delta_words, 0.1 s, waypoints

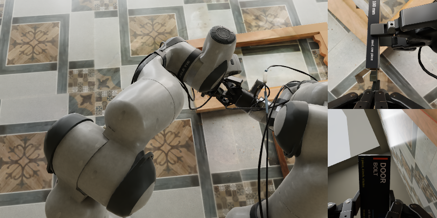R 210 992 534, -83 -1 56, -22 93 -31, 49. L 159 953 466, 0 100 0, 80 0 -60, 1. Camera 1192, 1 92 39, 100 -1 0

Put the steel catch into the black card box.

R right 0 tipaway 0 L left 1 up 3 near 1 tipaway 0 close 1
